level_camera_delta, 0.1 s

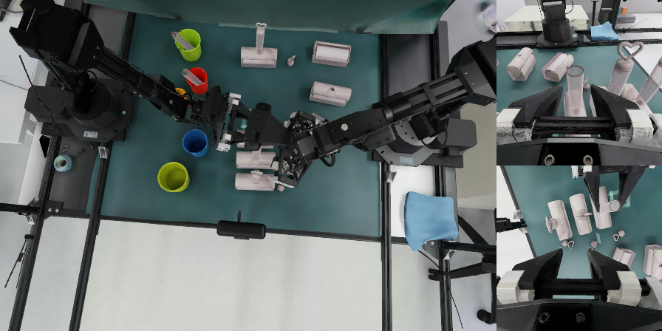R 80 669 162, -25 96 11, 29 -3 96, 37. L 28 778 257, 96 20 -18, -19 -1 -98, 42. Camera 901, 1 98 20, 100 -1 0

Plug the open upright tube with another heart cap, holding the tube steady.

R513520500512513513501 L500496501499500499501
